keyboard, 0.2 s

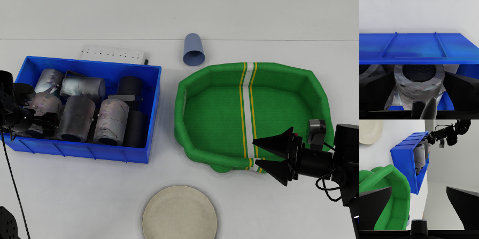R 168 659 296, -91 25 32, -23 -97 10, 88. L -384 765 421, 3 95 31, -99 0 11, 76. Camera 862, -1 86 50, 100 1 0

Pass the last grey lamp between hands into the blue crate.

R> i1 L> d1 x40
